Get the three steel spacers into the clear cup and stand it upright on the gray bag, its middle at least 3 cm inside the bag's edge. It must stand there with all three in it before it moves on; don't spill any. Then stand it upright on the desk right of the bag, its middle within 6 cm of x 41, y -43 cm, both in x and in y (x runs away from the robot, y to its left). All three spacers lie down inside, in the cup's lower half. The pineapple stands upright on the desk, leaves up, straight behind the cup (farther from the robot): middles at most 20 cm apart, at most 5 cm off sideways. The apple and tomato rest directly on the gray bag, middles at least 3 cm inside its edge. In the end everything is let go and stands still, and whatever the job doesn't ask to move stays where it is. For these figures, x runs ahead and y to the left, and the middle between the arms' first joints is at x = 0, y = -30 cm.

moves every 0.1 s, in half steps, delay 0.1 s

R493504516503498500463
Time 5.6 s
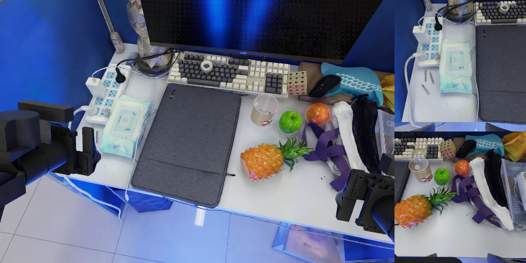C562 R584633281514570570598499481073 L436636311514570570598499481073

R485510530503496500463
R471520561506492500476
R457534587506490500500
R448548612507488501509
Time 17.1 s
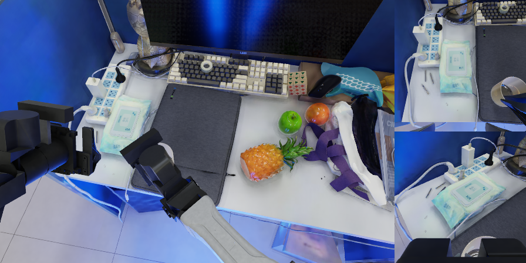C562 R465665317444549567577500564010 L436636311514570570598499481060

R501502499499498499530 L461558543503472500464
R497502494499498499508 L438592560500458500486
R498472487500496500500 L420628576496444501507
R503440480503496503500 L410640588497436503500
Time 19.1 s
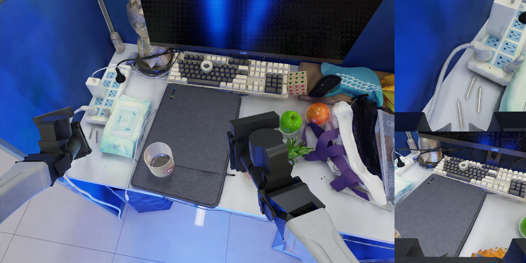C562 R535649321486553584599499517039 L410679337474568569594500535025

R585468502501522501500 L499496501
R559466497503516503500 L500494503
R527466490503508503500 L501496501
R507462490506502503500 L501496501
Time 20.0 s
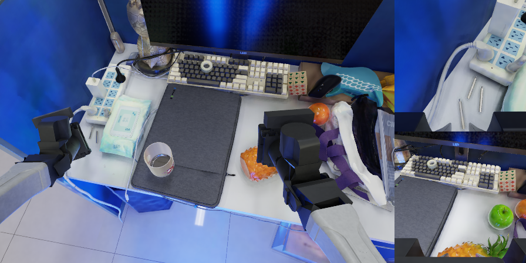C562 R548649322496554584600499506039 L409679337474567569593500536025

R497470494
R496484499
R496496501
R496502501
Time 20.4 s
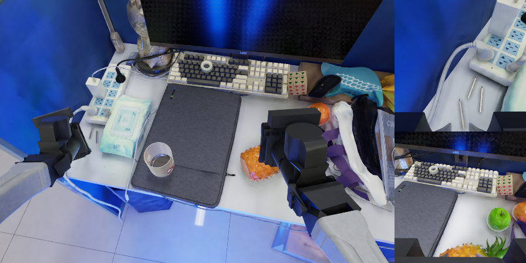C562 R548645321496552585600500505039 L409679337474567569593500536025

hold
R499498504
R499498504
R499498504
R500498506
R500498506
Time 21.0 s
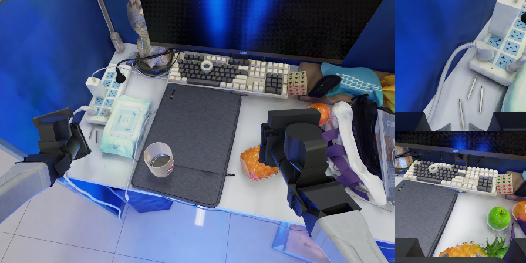C562 R548645321496552585600500505039 L409679337474567569593500536025

hold
hold
R500506500
R500508500
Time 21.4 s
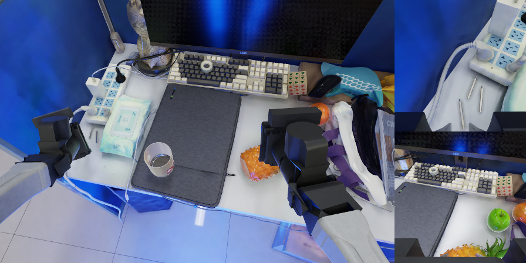C562 R548644322496552586600500505039 L409679337474567569593500536025

R500508500
R500508500 L500512511500500500494
R500506500 L500524520500500500494
R500508500 L499538524
R500506500 L500552523
R500506500 L499556516
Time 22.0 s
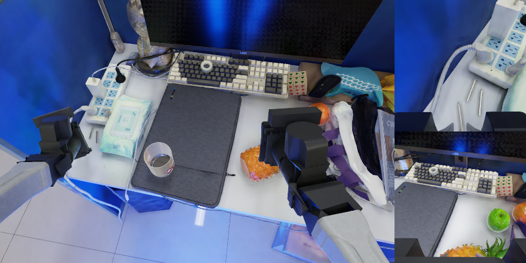C562 R548644322496552586600500505039 L409682339474566570593500536018

R500506500 L500552511
R500506500 L499546507
R500506500 L499546504
R500506500 L499540501
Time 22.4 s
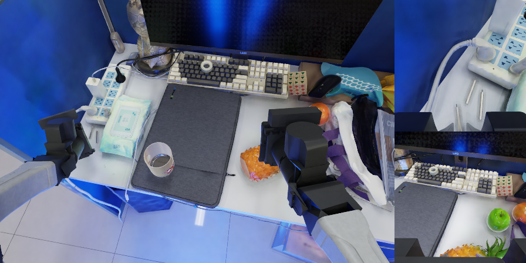C562 R548644322496552585600500505039 L409685340474566571593499536018

L499534501
L500528500
L499528499
L500530497494500500500
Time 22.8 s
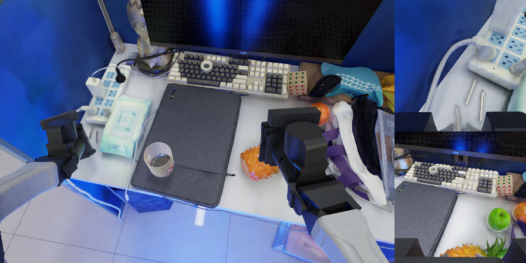C562 R548644322496552585600500505039 L409686341474565571593499536018

L499530496492500500500
L499526496492500500500
L500516497
L500512497
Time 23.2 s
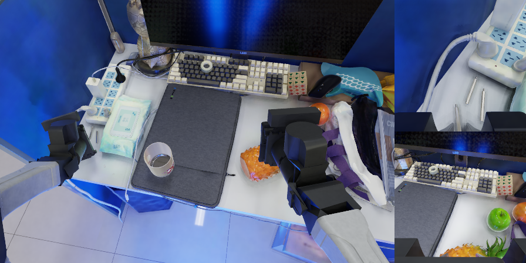C562 R548644322496552585600500505039 L409688340474566570593499536018

L500512497
L500512497
L500512497
L500512497
L500512497
L500512497
L500512494
L501512493
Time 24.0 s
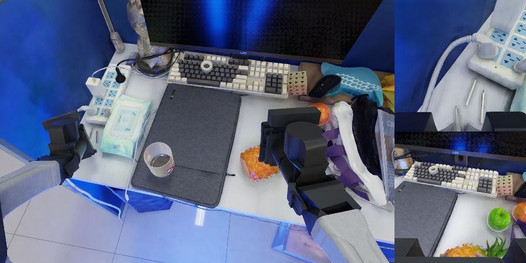C562 R548644322496552585600500505039 L409688341473566570593499536018

L500512492
L500512492496500499482
L500512492496500499482
L500508489494502500493
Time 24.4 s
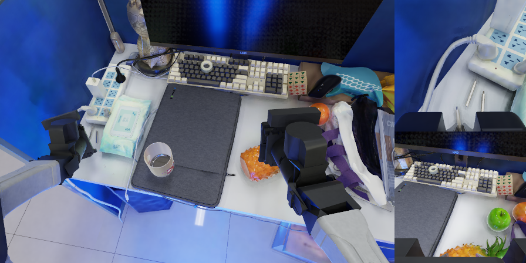C562 R548645322496552585600500505039 L409688342473565571593499536003

L501506487
L501506487
L501506487
L501506487
L501506487
L501506487
L501506487
L501506487
L501506487
L500506489
L500506489
L500506489
L500506489
L500506489
L500506489
L500506489
L500504489
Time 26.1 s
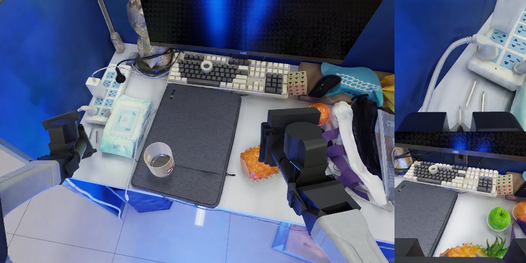C562 R548645322496552585600500505039 L409688342474566571593499536003

L500504492
L500504492
L500504494
L500504494
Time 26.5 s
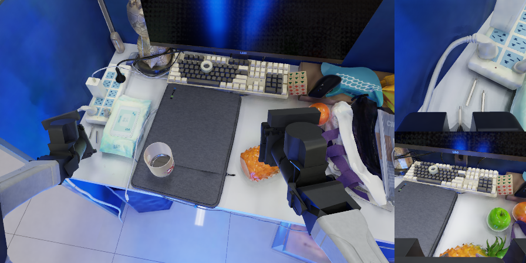C562 R548645322496552585600500505039 L409688341474566570594499535003

L500504494
L500504494
L501504496
L500504497
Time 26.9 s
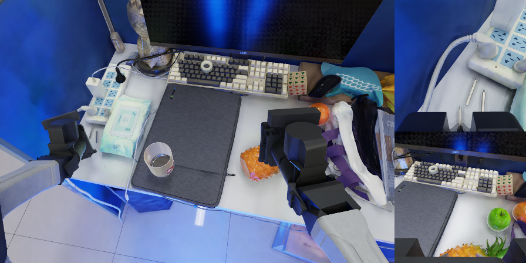C562 R548645322496552585600500505039 L409688341474566570594500535003

L500504497
L500504497
L500504497
L501502496
L501504496
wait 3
L501478501503500500497
L501452501
L510420499
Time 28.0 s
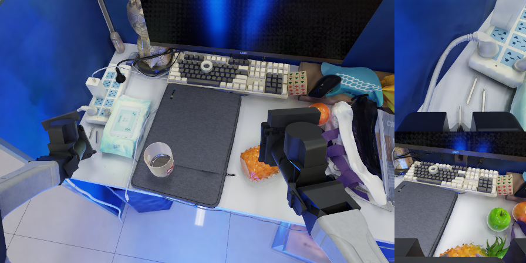C562 R548645322496552585600500505039 L409688339474568568594501535003

L516392504508500500497
L534362517511508500497
L553332538518516498497
L571312556523528497497
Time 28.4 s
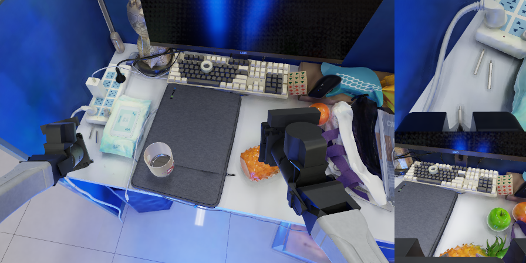C562 R548645322496552585600500505039 L411685327475580554594508532003

L581308560524538496497
L589320549518544493497
L595332538513548493497
L612340526508552491497
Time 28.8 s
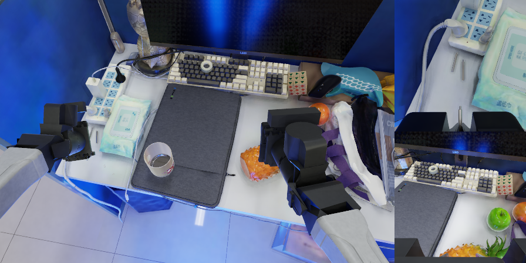C562 R548645322496552585600500505039 L423667326487585551599508513003

L627346519507556490497
L647368510504560490497
L661398502499562490497
L664430493493558490497
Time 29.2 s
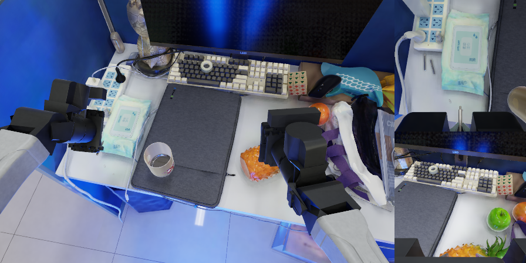C562 R548645322496552585600500505039 L442651321503591542598505483003

L663446492493552490497
L646462500500532492497
L634472509507516490497
L608476525514504489497
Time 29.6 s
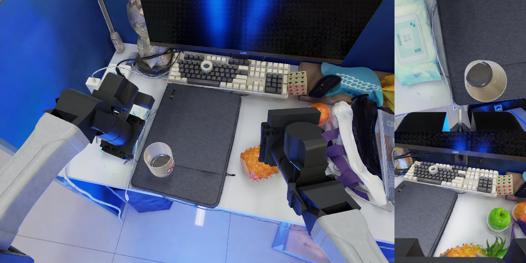C562 R548645322496552585600500505039 L462651311508597522591502459003

L591476539521494484497
L568468556530490481497
L557460567535490479497
L553456575537492477497
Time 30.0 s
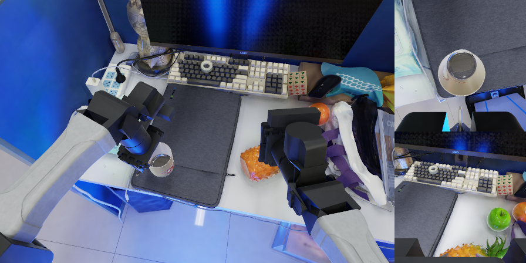C562 R548645322496552585600500505039 L466653306505599514591502458003

L553456577539494477497
L554458579539494477497
L554460579539494477497
L551464576538494479497
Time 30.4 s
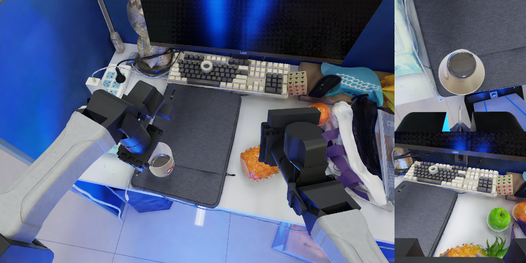C562 R548645322496552585600500505039 L467651307506599516591501460003

L546472568535496481497
L537484562530498484497
L529488554524500487497
L523488545521500490497
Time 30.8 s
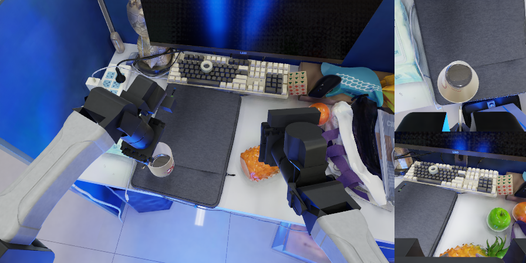C562 R548645322496552585600500505039 L471649311510597523592500461003

L519490538517500491497
L514494528513500493497
L510498518507500496497
L504498510
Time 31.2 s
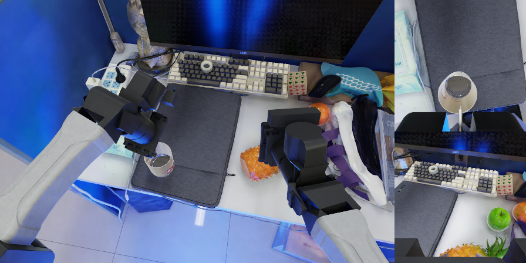C562 R548645322496552585600500505039 L473648315513595530592500461003

L501500504
hold
L499504499
L497504497
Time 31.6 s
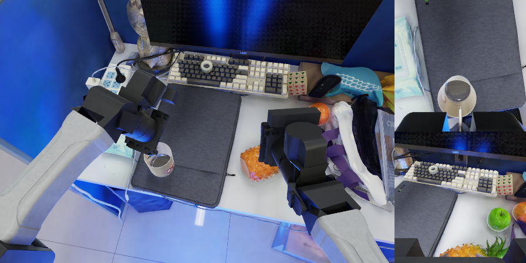C562 R548645322496552585600500505039 L474648316514594531592499461003

L497502497
L497500497
L497500497
L497502497
L497500497
L497500497
L499516507493500504497
L500532517484498507497
L500554523477498511497
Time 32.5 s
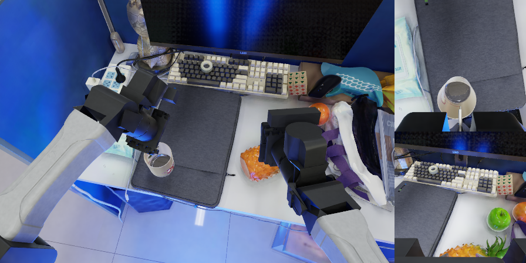C562 R548645322496552585600500505039 L475649318513594530592500461003

L496568516470498513497
L487572499472498512497
L484568487476500507497
L487560479482500504497
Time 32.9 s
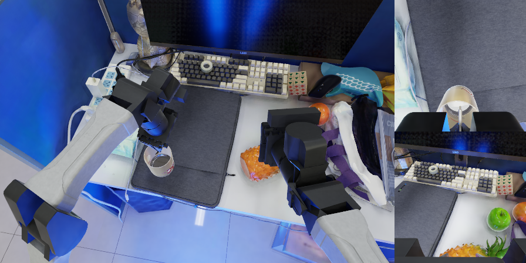C562 R548645322496552585600500505039 L475660323507598521593501463003

L493566482484502502497
L499564490490502499497
L503560500
L506542506
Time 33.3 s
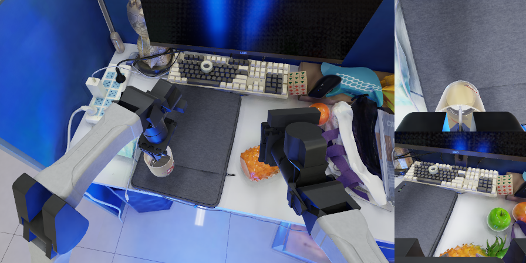C562 R548645322496552585600500505039 L473669320503599514593503463003

L507524507501502493497
L507510507501502493497
L504510501
L501510499
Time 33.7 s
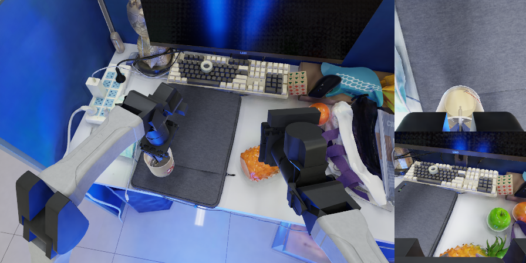C562 R548645322496552585600500505039 L474671321504599515593502463003

L500510497
L501506496
hold
L504498499
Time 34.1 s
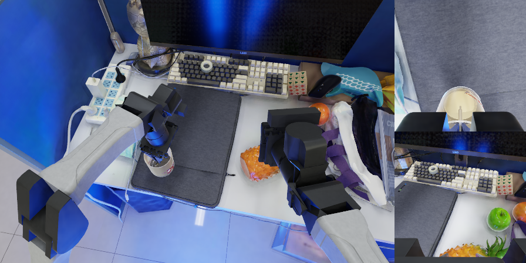C562 R548645322496552585600500505039 L474672320505599514593501462003

L503496500
L501496499
L500496500
L499496499
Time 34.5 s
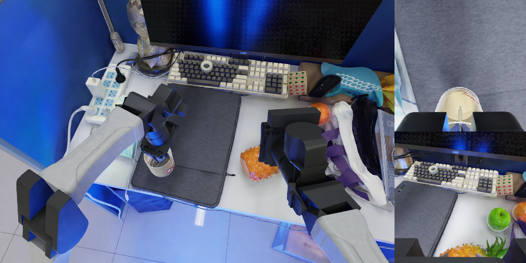C562 R548645322496552585600500505039 L474673320506599514592500462003

L499496499
L499496499
L500494500
L500496500
L500494500500498500514
L500496500500498500511
L500496500500498500510
L500496500
L500496500
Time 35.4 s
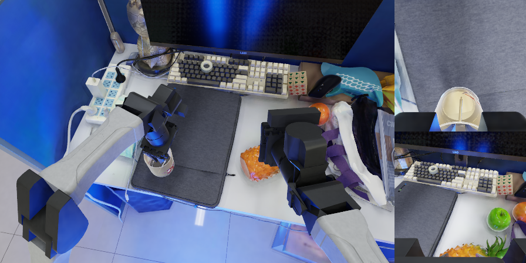C562 R548645322496552585600500505039 L474673320506599514592500462013

L500496500
L500496500
L500496500
L500496500
L500474500
L499454501
